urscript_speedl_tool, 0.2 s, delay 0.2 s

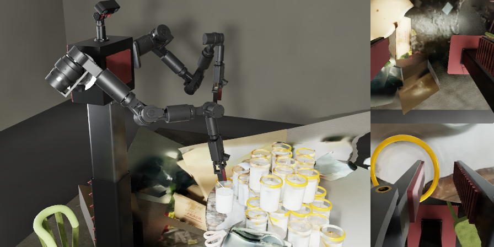R 175 928 1758, 20 98 -6, -34 1 -94, 32. L 179 707 2279, -3 100 -1, -30 -2 -95, 86. Camera 959, 0 34 94, 100 0 0

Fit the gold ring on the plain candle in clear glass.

speedl(in_tool([-0.002, -0.002, 0.009, 0.00, 0.00, 0.00]), a=5) # right
rq_move(162) # right
speedl(in_tool([0.000, 0.000, 0.000, 0.00, 0.00, 0.00]), a=5) # left
rq_move(0) # left
